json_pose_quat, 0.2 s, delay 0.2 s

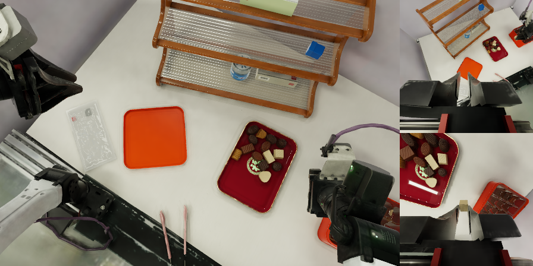R 327 -235 119, 45 11 -88, 48 -86 14, 21. L 207 283 372, 80 -36 -48, -40 -92 1, 20. Camera 150 -1 762, 24 14 -96, 53 -85 1
{"right": {"position": [0.327, -0.235, 0.119], "rotation": [0.007, 0.935, 0.261, 0.240], "gripper": 0.021}, "left": {"position": [0.207, 0.283, 0.372], "rotation": [0.109, 0.842, -0.174, 0.500], "gripper": 0.020}}

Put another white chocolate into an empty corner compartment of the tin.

{"right": {"position": [0.394, -0.322, 0.139], "rotation": [-0.009, 0.896, 0.065, 0.439], "gripper": 0.014}, "left": {"rotation": [0.110, 0.842, -0.174, 0.499]}}
